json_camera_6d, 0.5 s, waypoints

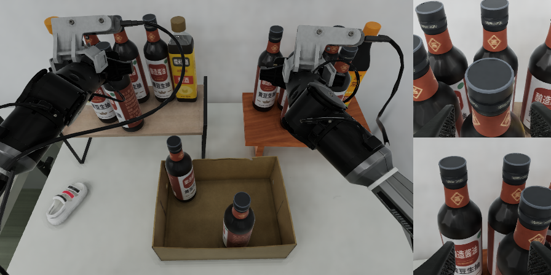R 181 -145 534, 17 -52 84, 98 12 -13, 50. L -213 -156 544, -6 -48 87, 100 -7 3, 51. Camera 708, -4 -61 -79
{"right": {"position": [0.181, -0.145, 0.534], "rotation": [0.031, -0.845, -0.534, 0.985, 0.117, -0.128], "gripper": 0.050}, "left": {"position": [-0.213, -0.156, 0.544], "rotation": [-0.047, -0.872, -0.487, 0.997, -0.070, 0.029], "gripper": 0.051}}

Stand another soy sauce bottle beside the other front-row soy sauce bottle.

{"right": {"position": [0.061, -0.057, 0.545], "rotation": [-0.179, -0.855, -0.487, 0.866, -0.372, 0.335], "gripper": 0.051}, "left": {"position": [-0.215, -0.167, 0.554], "rotation": [0.009, -0.856, -0.516, 0.949, 0.171, -0.267], "gripper": 0.051}}
